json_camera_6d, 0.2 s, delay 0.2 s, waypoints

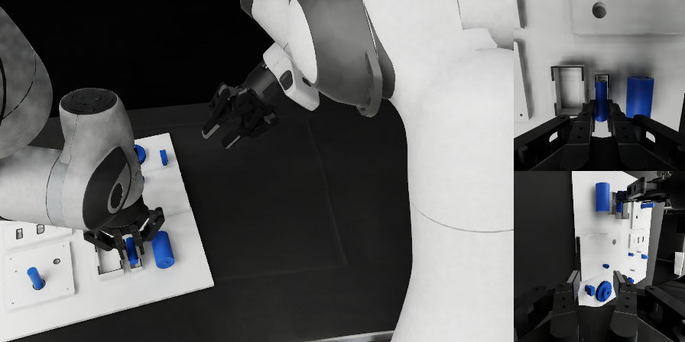R -64 -65 1018, -68 62 39, -68 -32 -66, 40. L -211 132 967, 0 67 74, 96 -22 20, 13. Camera 858, 0 -67 -74
{"right": {"position": [-0.064, -0.065, 1.018], "rotation": [0.282, 0.712, -0.643, -0.680, -0.325, -0.657], "gripper": 0.040}, "left": {"position": [-0.211, 0.132, 0.967], "rotation": [-0.293, -0.706, 0.645, 0.956, -0.217, 0.197], "gripper": 0.013}}

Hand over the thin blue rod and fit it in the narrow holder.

{"right": {"position": [-0.064, -0.065, 1.018], "rotation": [0.275, 0.714, -0.644, -0.680, -0.329, -0.655], "gripper": 0.040}, "left": {"position": [-0.210, 0.133, 0.974], "rotation": [-0.295, -0.711, 0.638, 0.956, -0.217, 0.199], "gripper": 0.000}}
